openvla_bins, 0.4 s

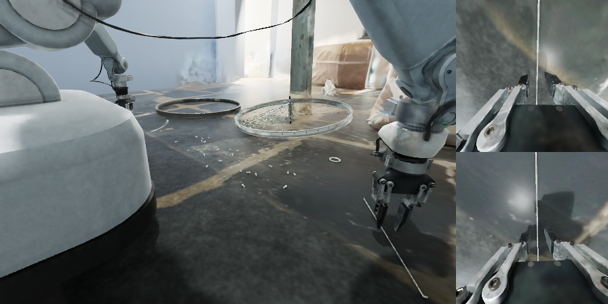R 320 145 468, 1 92 38, 98 6 -17, 30. L -540 -157 1258, 2 93 37, 97 7 -22, 31. Camera 338, -1 -93 -37

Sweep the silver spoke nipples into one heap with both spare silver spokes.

128 135 131 128 128 128 75 127 136 132 128 128 129 76
